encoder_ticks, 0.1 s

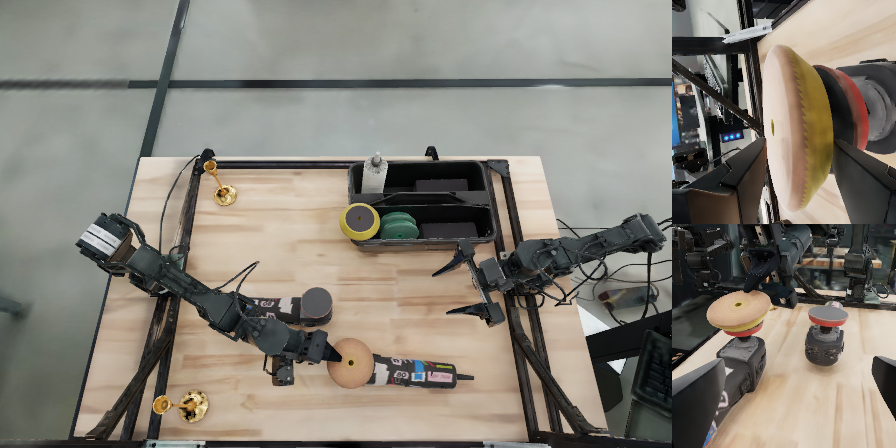R joints 17 13 6 -2 0 0, -70 -219 191, -27 95 -14, 96 28 0, 79. L joints -28 99 51 20 -11 84, -196 20 150, -24 -86 -45, 12 43 -89, 34. Camera -304 6 1040, 42 1 -91, 0 -100 -1
2238,2196,2122,2025,2053,2048,79,1724,3178,2631,2273,1922,3003,34

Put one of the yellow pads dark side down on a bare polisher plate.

2238,2196,2122,2025,2053,2048,79,1729,3180,2715,2104,1937,2988,38
